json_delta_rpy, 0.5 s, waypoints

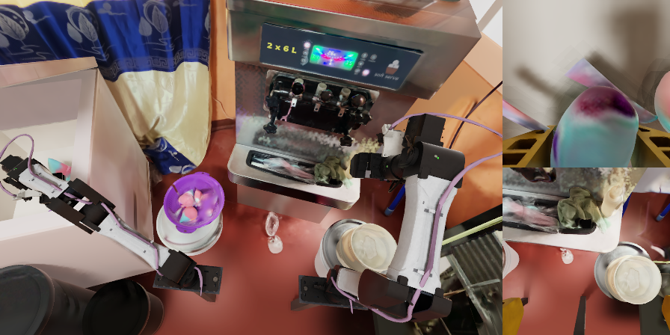R 272 -277 314, 49 -1 -87, -1 -100 1, 94. L 237 758 22, 18 24 -95, 92 30 25, 48. Camera -118 39 890, 53 3 -85, 9 -100 2

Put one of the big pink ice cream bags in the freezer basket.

{"right": {"position": {"x": -0.1, "y": 0.0, "z": 0.1}}, "left": {"position": {"x": 4.2, "y": 0.3, "z": -13.0}, "rotation": {"roll": -0.8, "pitch": -1.5, "yaw": 0.5}, "grip": 0.74}}
